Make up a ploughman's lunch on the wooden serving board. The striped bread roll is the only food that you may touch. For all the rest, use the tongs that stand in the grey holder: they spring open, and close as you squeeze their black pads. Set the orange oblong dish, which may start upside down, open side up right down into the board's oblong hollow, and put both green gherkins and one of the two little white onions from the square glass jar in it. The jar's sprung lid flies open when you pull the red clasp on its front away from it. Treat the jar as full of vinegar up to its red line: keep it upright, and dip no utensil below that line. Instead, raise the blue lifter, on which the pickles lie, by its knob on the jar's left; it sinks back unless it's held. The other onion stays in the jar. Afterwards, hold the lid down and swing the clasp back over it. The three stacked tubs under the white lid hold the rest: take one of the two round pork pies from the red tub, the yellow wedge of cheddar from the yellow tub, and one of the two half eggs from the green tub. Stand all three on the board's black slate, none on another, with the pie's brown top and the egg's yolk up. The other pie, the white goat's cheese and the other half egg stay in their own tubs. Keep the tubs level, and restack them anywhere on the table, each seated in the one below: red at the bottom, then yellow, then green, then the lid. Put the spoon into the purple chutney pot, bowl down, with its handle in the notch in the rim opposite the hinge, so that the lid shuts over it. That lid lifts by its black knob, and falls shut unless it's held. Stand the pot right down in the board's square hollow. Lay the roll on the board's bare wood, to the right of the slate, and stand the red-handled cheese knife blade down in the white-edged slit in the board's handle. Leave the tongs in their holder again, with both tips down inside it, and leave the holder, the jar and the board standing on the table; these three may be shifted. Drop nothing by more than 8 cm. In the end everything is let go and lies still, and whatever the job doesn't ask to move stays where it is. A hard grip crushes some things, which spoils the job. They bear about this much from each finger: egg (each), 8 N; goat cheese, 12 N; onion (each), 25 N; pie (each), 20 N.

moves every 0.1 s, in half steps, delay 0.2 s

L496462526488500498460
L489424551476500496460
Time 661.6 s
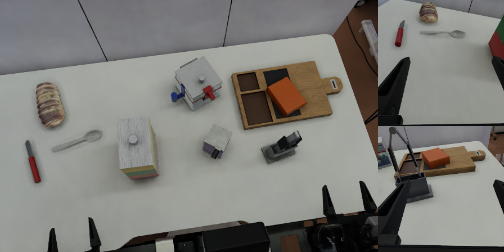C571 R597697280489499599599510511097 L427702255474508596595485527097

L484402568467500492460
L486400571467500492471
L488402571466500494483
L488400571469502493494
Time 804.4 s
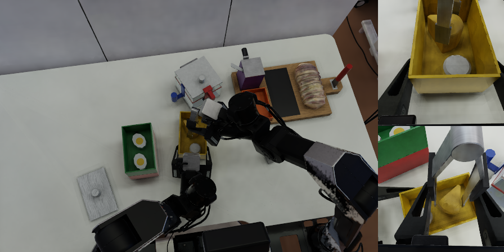C571 R501700323419550531534498594046 L502721310503534594600499497082

R500516500498502498478
R500504502500502500478
R500500500500502500481
R500500500500502500481
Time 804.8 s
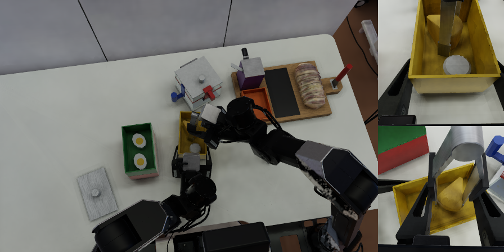C571 R501706323420551530534498594044 L502721310503534594600499497082

R500500500500502500481
R500470500
R500440500
R500412502
R497396504505500505490
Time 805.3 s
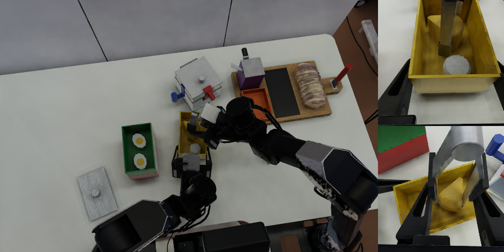C571 R501706322421553530535499594044 L502721310503534594600499497082

R498428502505500505490
R498460502505500505490
R500488500
R500494500
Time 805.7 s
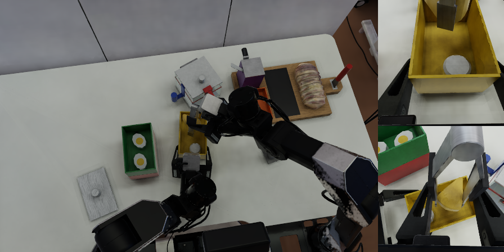C571 R501693323420552531535499594044 L502721310503534594600499497082

R500494500
R500494500
R500496500
R500496500
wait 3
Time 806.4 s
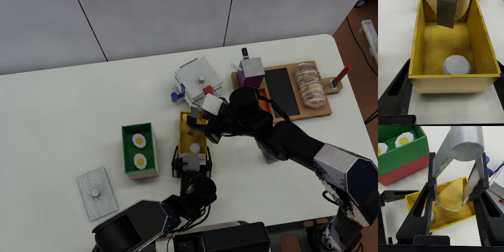C571 R501692322420552531535499594044 L502721310503534594600499497082

hold
R509470506500510500490
R517442509500520500490
R519424509502522502490
R536434514503522505490
R555454524502524502490
R560470527500524500490
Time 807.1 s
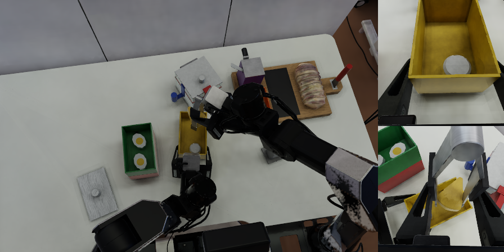C571 R504683325425552541547498588044 L502721310503534594600499497082

R568482530500524500490 L500470500
R570490532500524502490 L500442500
R575498533500524500490 L502416502
R554500526500516500490 L507424507505500493490
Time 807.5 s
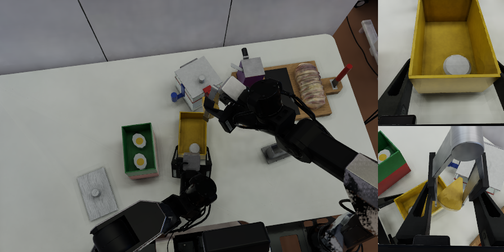C571 R514678329431551551559498581044 L501720309503537593600502496082

R554498526500518500490 L507420507508500491490
R564500529498520500490 L505418505505500495490
R575502535498524500490 L505404505505500493490
R556502526500518500490 L507418505508500491490
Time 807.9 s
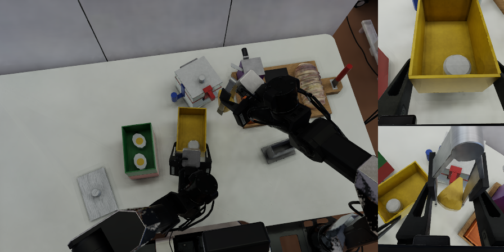C571 R525678334438551559568498573044 L501710309502538593600503496082

R556502526500518500490 L501422508506500491490
R564502529500520500490 L492422511
R575502533498524500490 L487404516505500493490
R557500524498518500490 L487420514507498493490
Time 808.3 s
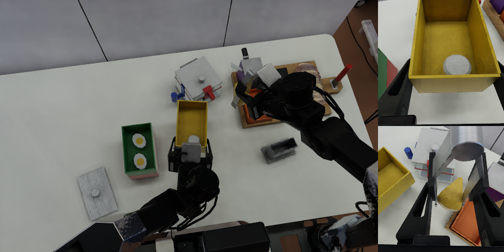C571 R535678339445551566576498565044 L501699310503538592600503495082

R557502524500518500490 L472438524507498493490
R564504529500520500490 L455452535505500495490
R577506534498524500490 L440446544505498495490
R556504526498518500490 L456452531505496495490
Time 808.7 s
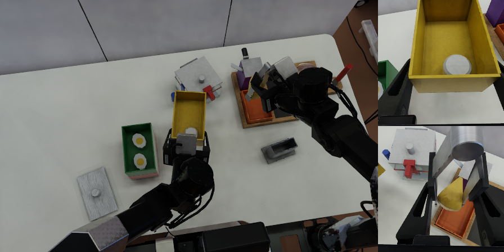C571 R545677343453551572583498556044 L498688312506538593600502493082

R557504524498518500490 L456464533507498493490
R562504527498520502490 L449476540505500495490
R575504533498524500490 L429478549507498495490
R557504524498518500490 L448476534507496495490
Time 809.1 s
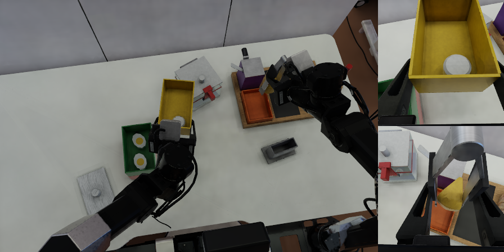C571 R556678348461551577589499546044 L489684318507538592600501492082

R549520523498518500490 L448476534507496495490
R549534523498522500490 L445478539507500497490
R555546524496524499490 L429478549507498497490
R540540517496518499490 L447478536507496495490
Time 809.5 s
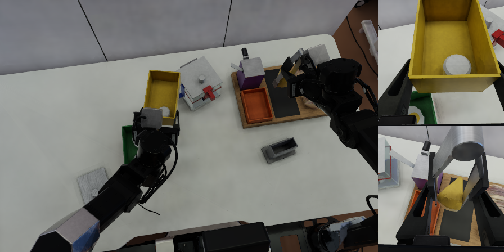C571 R566677353471550582594499534044 L480684325508538592600501491082

R521552510496514499490 L449484536507496495490
R508570503496514499490 L448492542509500497490
R502584498496514499490 L433500549508498499490
R498568498494508499490 L449500536504498499490
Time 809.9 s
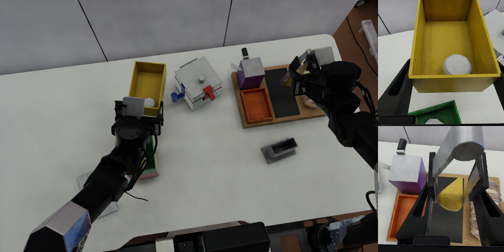C571 R572684356481549585598499522044 L470684331509538592599500490082

R496558497494502499490 L454510531
R498552500 L453518535506500499490
R500560498 L444530541506498499490
R501552496494500499490 L458522531
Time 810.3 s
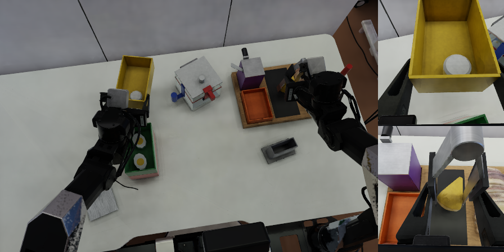C571 R572694356486550586598499517044 L461688338510537592599500489082

R500538498494500499490 L465528526
R500524500 L467530527508502499490
R500522500 L458544531506500499490
R500520498 L466536523
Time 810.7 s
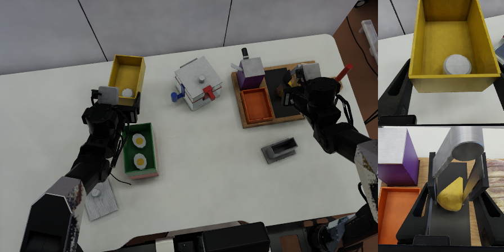C571 R572701356486551585598499517044 L454696343511537592599500489082

R500518498496500499514 L470536523
R500512498496500499505 L469534527508502499490
R500510498 L460544532508500501490
R500512498 L468536523
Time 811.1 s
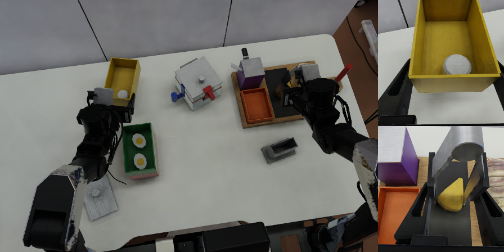C571 R572702356486551585598499517049 L448706346512537592599499488082

R500510498 L479540517
R500508498 L485542516508500499490
R500506498 L487542514506500499490
R500476500 L490532509
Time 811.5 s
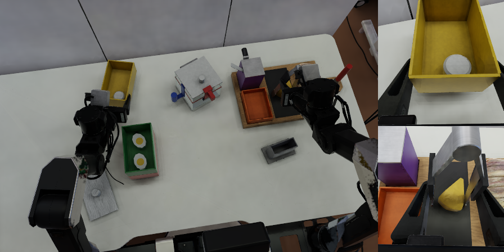C571 R572702356486551585598499517050 L443715350511536592599499488082

R500446500 L495510505
R502422500 L497506506
R499418504508500503493 L497504506502500500516
R500432502510500504493 L497504504502500500516
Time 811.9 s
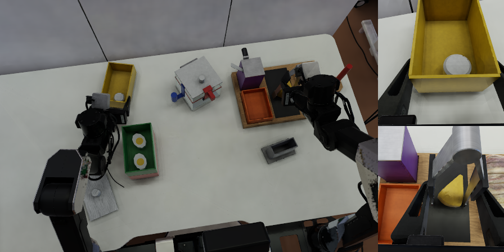C571 R573699355487555582599498517050 L442721351512535593599499488082

R500464500506500501494 L495500503502498500513
R500480500 L495498503
R500488500 L495482493
R500488502 L494470487
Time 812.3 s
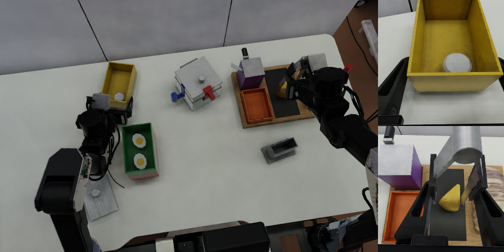C571 R572691355486553584599499517046 L442722351512535593599499487097

R502490502 L495460483
R502490500 L494460487
R500492500 L496470489
R500494500 L495478491
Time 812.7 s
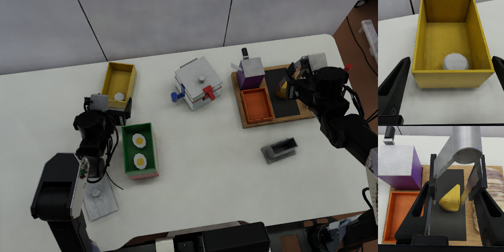C571 R572690356486553584599499517046 L442718349512535593599499488097

L497480491
L497480493
L495480493
L495480493
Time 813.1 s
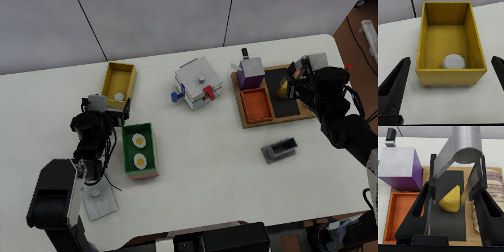C571 R572690356486552584599499517046 L442715347512535593599499488097

L497486495
L498490500
L498494500
L498494502
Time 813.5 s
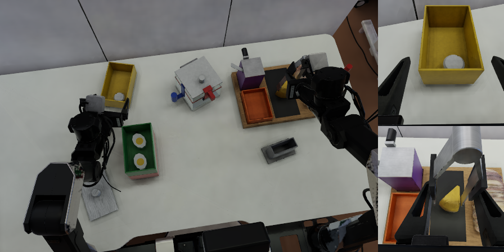C571 R572689356486552584599499517046 L441713345511535593599499488097

L498494502
L498494502
L498494502
L500496500
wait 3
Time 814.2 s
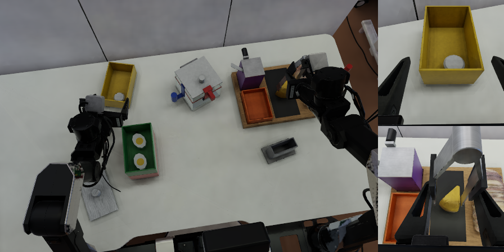C571 R572689356486552584599499517046 L441712345511534593599499488097

L500452500496498499500
L500404500492498497500
L508364487497494495500
L517362472499492494500
L533418451495494495500
L539462440492494497500
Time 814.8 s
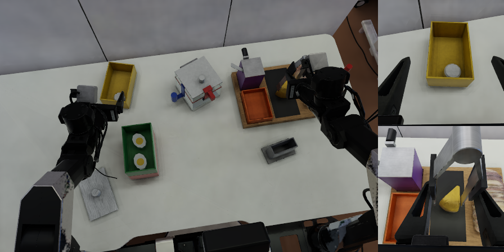C571 R572689356486552584599499517046 L441697343508540591600497492097

L540490430490496496500
L531500451492498497500
L529500450494498499500
L533502441492494499500
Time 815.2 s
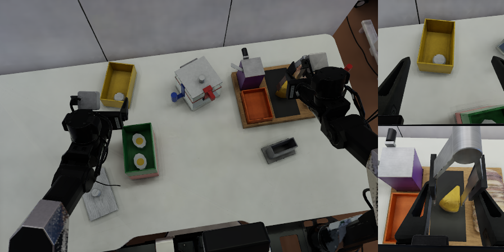C571 R572689356486552584599499517046 L446689333505544590600495497097

L541504428492494499500
L531498451
L531502449496498501500
L533504439494492501500
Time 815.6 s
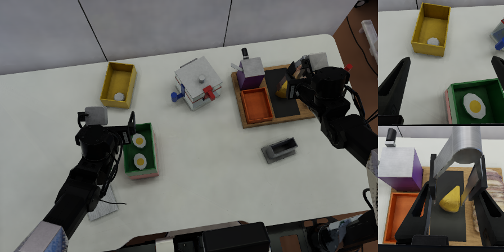C571 R572689356486552584599499517046 L452688322501547588600494502097

L543504428494494501500
L533498451
L531508451500500502500
L530518442503496505500
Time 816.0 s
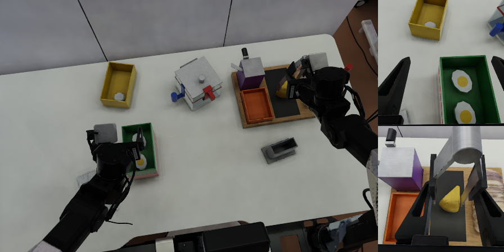C571 R572689356486552584599499517046 L457689311495550587600495508097

L537524437503500505500
L533520451502502502500
L526520464502500502500
L519522473
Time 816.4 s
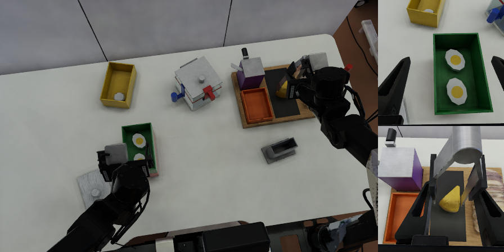C571 R572689356486552584599499517046 L461691301491548587599497512097

L516524476502500502500
L513520482
L515518486
L512516488500500502500
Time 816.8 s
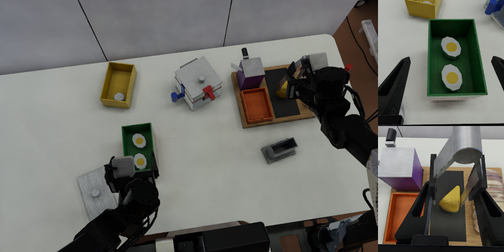C571 R572689356486552584599499517046 L464694296489546588599498513097

L510516490
L510516490502500502500
L510516490
L510514491
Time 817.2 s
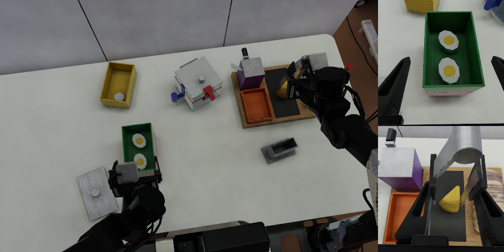C571 R572689356486552584599499517046 L465696294488545588599499514097

L507508495
L504504499
L502504500
L502504500
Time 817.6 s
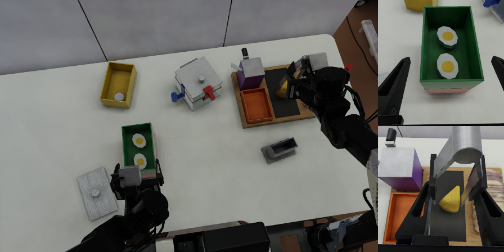C571 R572689356486552584599499517046 L466698293488545589599499514097

L502504498
L502504498
hold
hold
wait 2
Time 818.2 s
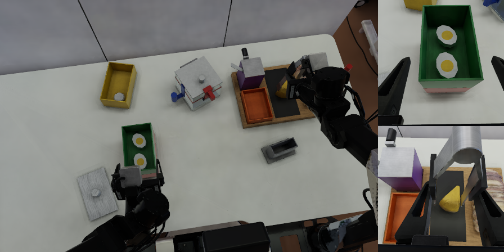C571 R572689356486552584599499517046 L467698293488545588599499514097

L501518496
L501534494500498500500
L499552506
L499552518
L495538515
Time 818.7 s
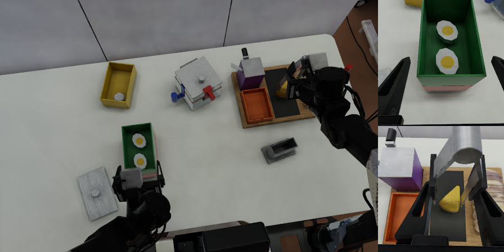C571 R572689356486552584599499517046 L467702292488545589599498514097

L494522509
L497512508
L497506506500500502463
L498504502500500502463
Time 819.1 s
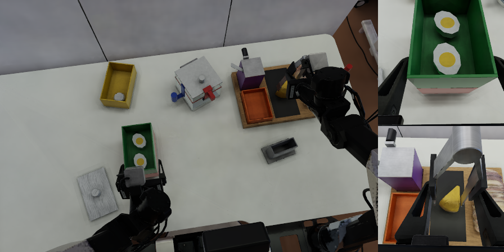C571 R572689356486552584599499517046 L467708295488545589599499514097

L498500502500500500476
L500500502500500500479
L500500502500500500479
L500500502500500500479
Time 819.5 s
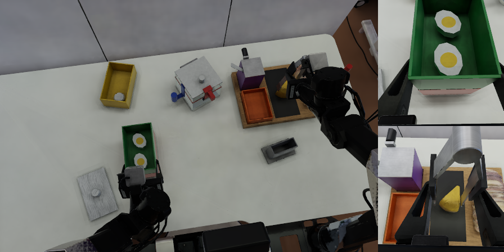C571 R572689356486552584599499517046 L467709295488545589599499514082

L498464500
L498430500
L500436500
L505458505507498493490
L502486502
L500492502
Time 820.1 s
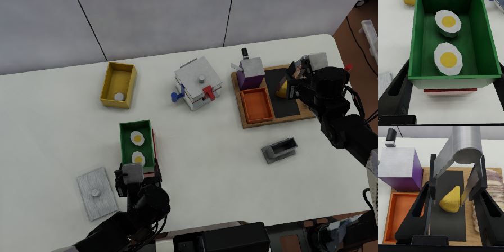C571 R572689356486552584599499517046 L466702295487546588599501514082

L502490502
L502490502
L502492502
L500494500
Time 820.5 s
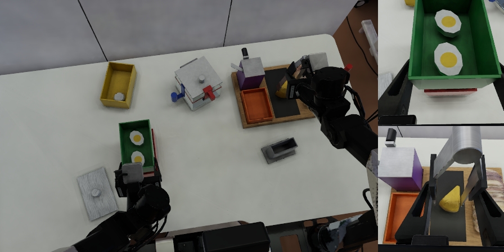C571 R572689356486552584599499517046 L466702295487546588599501514082

L500496500
L500496500
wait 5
R475500490500494500500 L529504511500510500490
R449500479500488500500 L557508524500518500490
R430498472500484500500 L574514531498522500490
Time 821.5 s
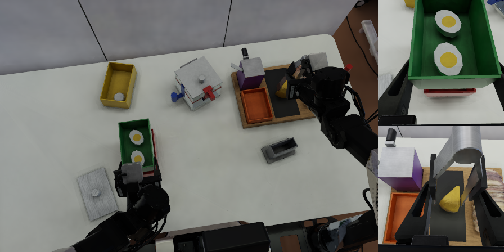C571 R572689355486552584598499517046 L467701295487545588599500514082

R445498478500488500500 L553518523495514503490
R443500478500486500500 L551516523497514504490
R437502475500484500500 L560516527500520502490
R428502471500482502500 L574518531498522500490
